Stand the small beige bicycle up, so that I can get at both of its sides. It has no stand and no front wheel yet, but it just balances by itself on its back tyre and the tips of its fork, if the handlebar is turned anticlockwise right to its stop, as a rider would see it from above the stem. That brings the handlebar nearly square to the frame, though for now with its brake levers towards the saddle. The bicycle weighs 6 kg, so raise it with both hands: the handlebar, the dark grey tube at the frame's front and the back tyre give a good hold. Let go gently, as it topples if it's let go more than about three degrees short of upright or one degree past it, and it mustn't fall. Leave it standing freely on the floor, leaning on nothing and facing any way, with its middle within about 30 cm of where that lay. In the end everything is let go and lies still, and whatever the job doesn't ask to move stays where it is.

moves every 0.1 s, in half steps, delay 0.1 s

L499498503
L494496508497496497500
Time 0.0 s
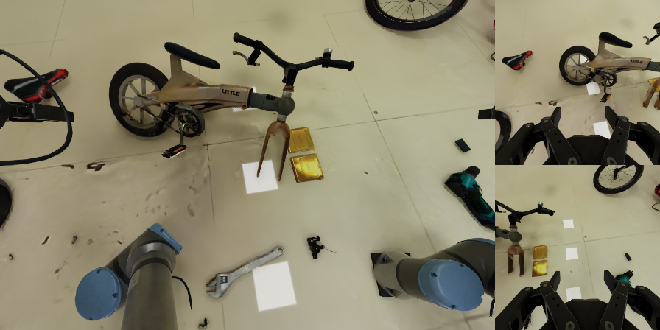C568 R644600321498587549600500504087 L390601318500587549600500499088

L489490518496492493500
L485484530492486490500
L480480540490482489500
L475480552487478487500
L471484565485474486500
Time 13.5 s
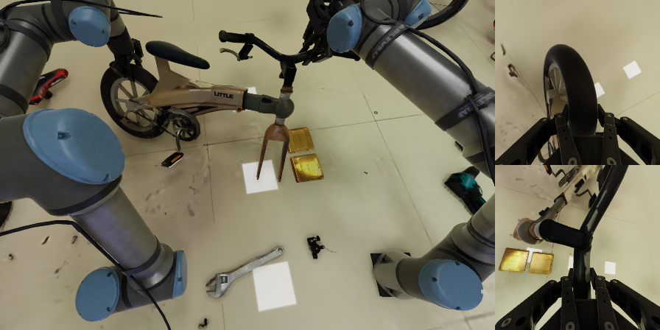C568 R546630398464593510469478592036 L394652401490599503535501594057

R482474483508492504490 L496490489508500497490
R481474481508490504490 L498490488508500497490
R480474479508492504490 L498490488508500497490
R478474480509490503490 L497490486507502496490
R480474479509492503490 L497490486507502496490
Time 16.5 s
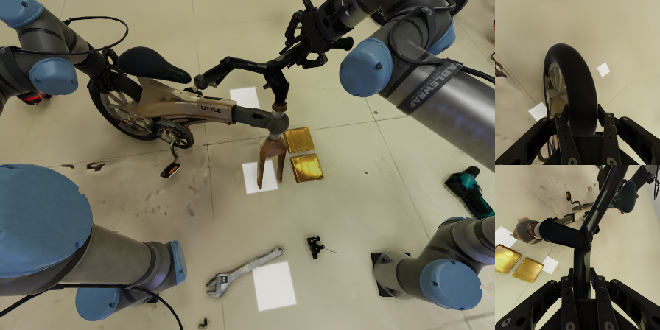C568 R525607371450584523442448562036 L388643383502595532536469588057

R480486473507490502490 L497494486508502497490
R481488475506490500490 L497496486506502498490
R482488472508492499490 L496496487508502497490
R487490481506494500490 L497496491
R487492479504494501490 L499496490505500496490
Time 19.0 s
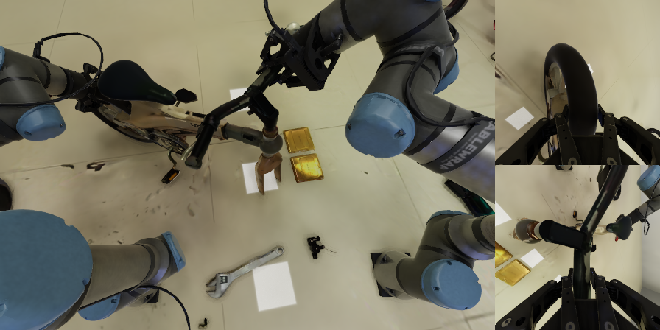C568 R509598345444579524427439530036 L383641369510585551534448579057

R495500491502496499490 L501498496502502499490
R494500489 L501498496
R493500492501496497490 L499498496504502499490
R496500493 L499498496
R496500493502498499490 L499498498
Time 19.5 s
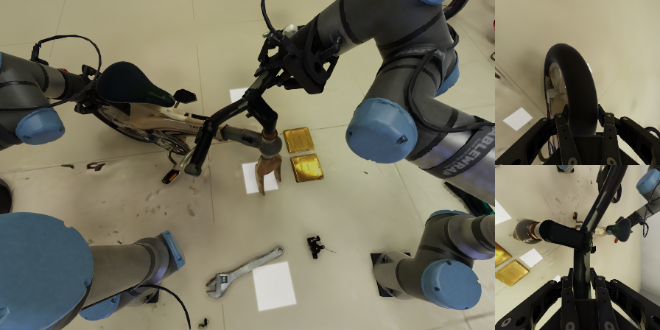C568 R507597343444579523426439528036 L382641368511584553534447577057

R497502497 L502498499
R497502497502496499490 L502498499
R495502497
R494502496500494500490
R495504497500494500490
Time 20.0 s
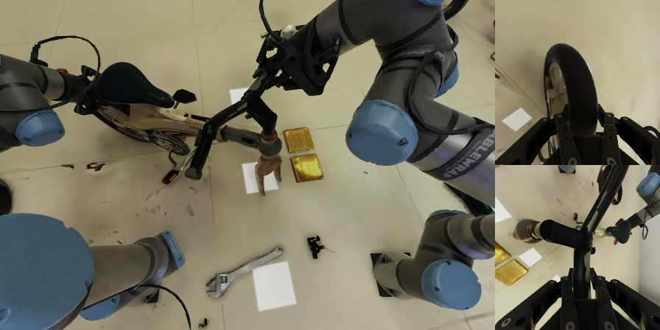C568 R507597342443579523425439526036 L382642368511584553534446577057

R492504496500494500490
R495504497500494500490
R495504497
R493504498497494499490
R493504498
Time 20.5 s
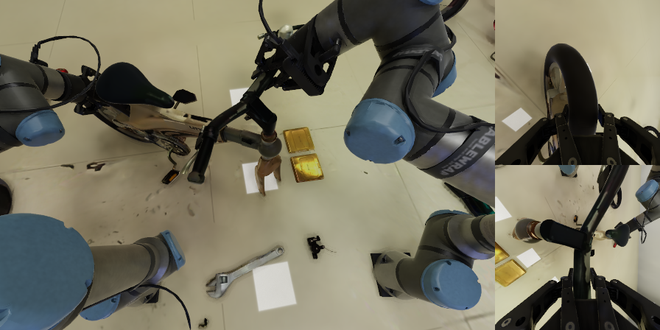C568 R506597341442579521425438523036 L382642368511584553534446577057

R493502498499494498490
R496502499
R495502497
hold
hold
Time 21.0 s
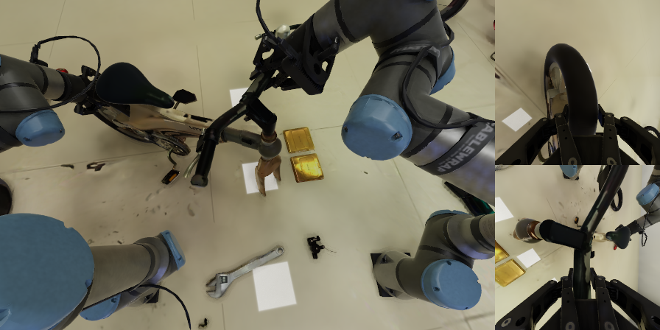C568 R505597341442579519424439521036 L382642368511584553534446577057

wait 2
R497502499498498501490
R496502499498496501490
R494502500
R494502502500496500490
R496502501
R496502501
R496502501
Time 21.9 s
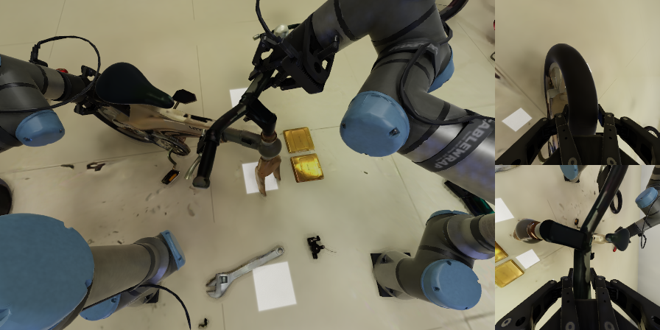C568 R504597341441579517423439519036 L382642368511584553534447577057

R496502501
R496502501
R496502501
R496502501
R496502501
R496502501
R496502501
R496502501500498500514
R496502501500498500513
R496502501500498500513
R498504501500500500508
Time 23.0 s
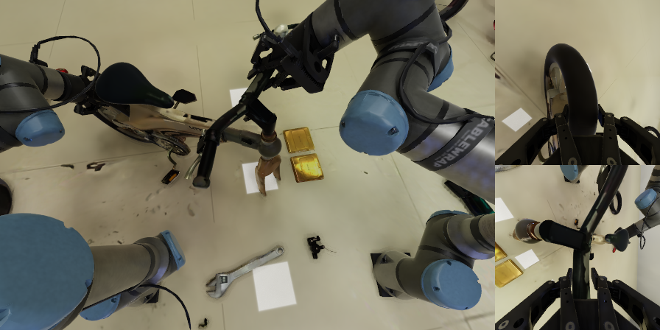C568 R504597341440579516424438518049 L382642368511584553534447577057

R500504500
hold
hold
hold
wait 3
R500500500500500500514 L503498501501502497514
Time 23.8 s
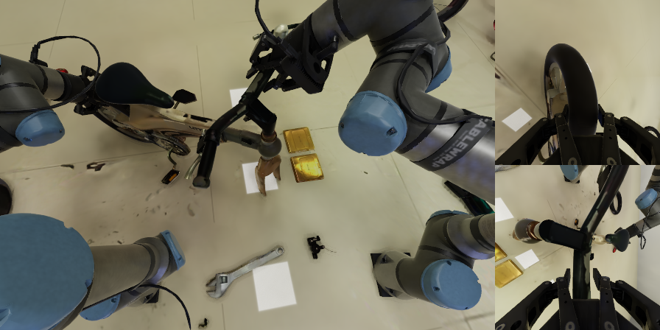C568 R504598341440579516423438518049 L382642368511584553534447577057

R500500500500500500514 L501498502
R500500500500500500520 L501498502502502499511
R500500500500500500508 L498500501501500502507
R500500500500500500507
hold
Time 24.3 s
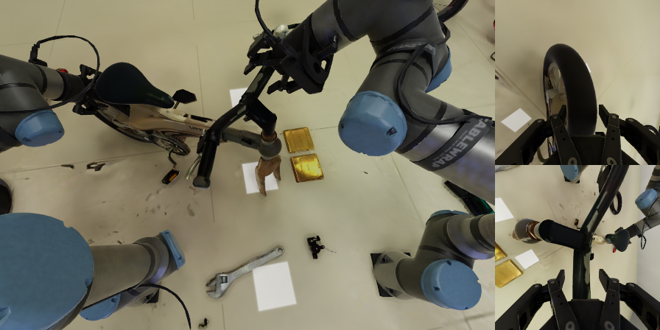C568 R504598341440579516423438518071 L382641368512583554535446576068

hold
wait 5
L500500500500500500519
L500500500500500500519
L500500500500500500519
L500500500500500500505
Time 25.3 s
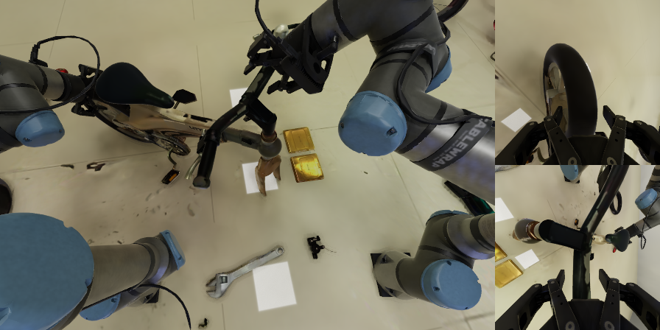C568 R504598341440579516423438518071 L382641368512583554535446576087

hold
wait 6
R508488497 L497488492
R518476496 L497474484
R539446489 L492444465
R554424486 L489420453
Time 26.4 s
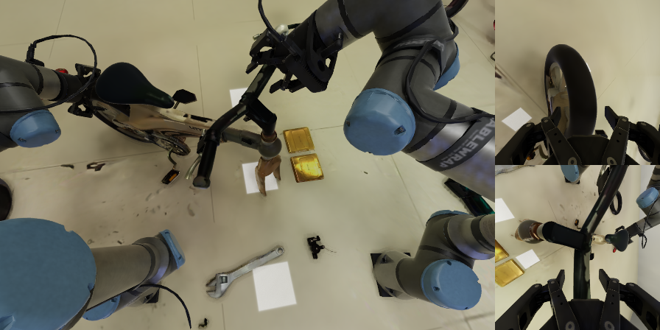C568 R507594340441579516423439518071 L382637365512584553535446577087

R564410483 L485406444
R564412483 L485406444
R556424485 L488420451
R547434489 L491432461
R525464494 L495464478
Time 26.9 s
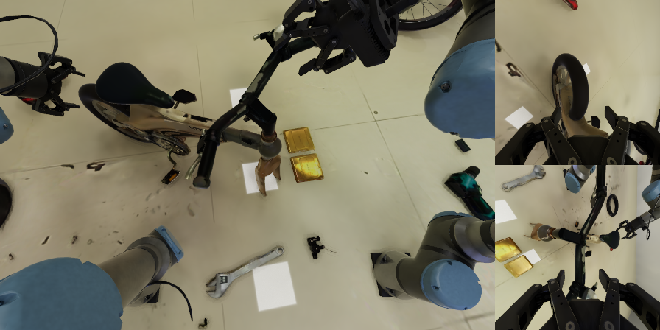C568 R519577336441579516423439518071 L379620354512584554535446577087

R509482497 L497482492
hold
hold
hold
hold
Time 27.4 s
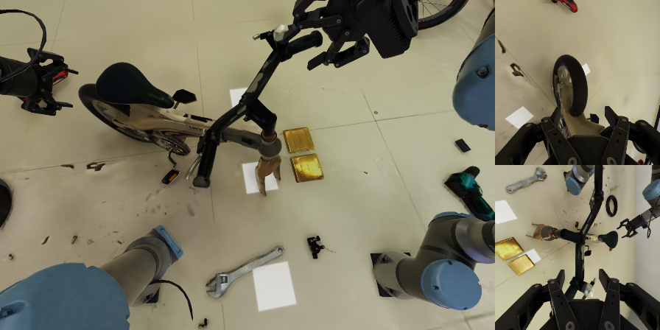C568 R521574336441579516423438518071 L379616352512583554535446576087

hold
hold
hold
hold
hold
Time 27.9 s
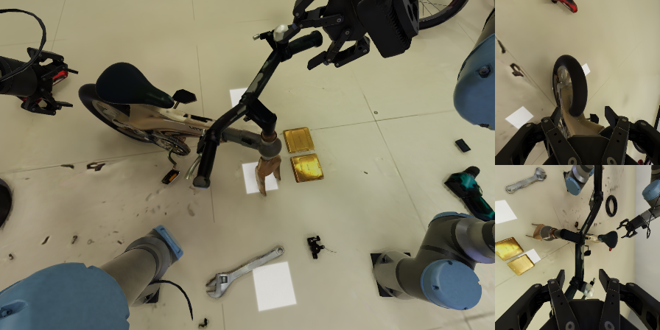C568 R521574336440579516423438518071 L379616352512583554535446576087

hold
hold
hold
hold
hold
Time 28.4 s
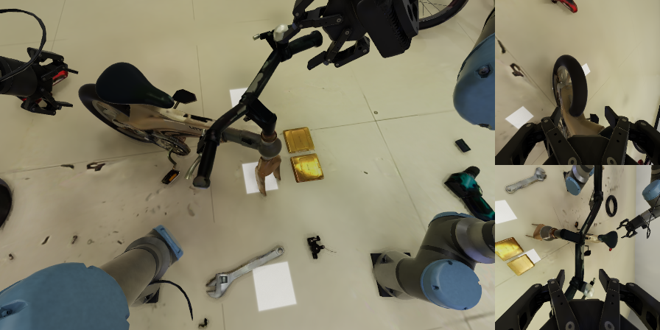C568 R521574336440579516423438518071 L379616352512583554535446576087

done
